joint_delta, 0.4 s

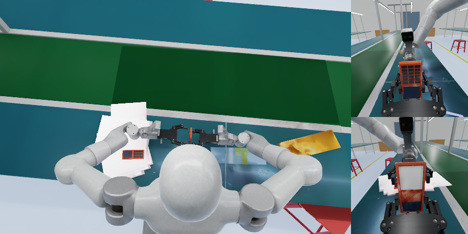R joints 59 50 -111 -82 71 -46 46, 335 -34 160, 0 100 0, 100 0 0, 52. L joints -43 50 82 -88 -59 -29 -47, 335 6 193, 1 -100 0, -100 -1 0, 69. Camera -30 51 1308, 38 0 -92, 5 -100 2

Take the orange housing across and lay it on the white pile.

R500500500500500500500485 L498477503494514514526501
